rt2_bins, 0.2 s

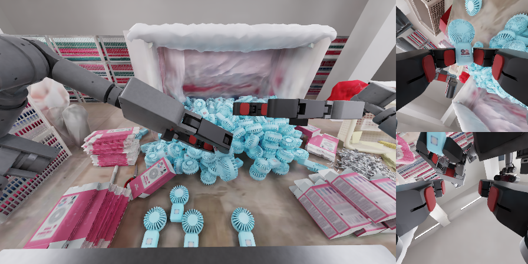R 439 -144 407, -28 95 16, -85 -32 42, 106. L 430 -82 282, 4 -84 -54, 70 41 -58, 15. Base. Head 0 35. Camera 129 -2 556, 82 -1 -58, -1 -100 0

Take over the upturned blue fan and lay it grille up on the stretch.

0 123 122 30 101 143 136 0 128 128 128 128 128 128 241 128 128 128 128 128
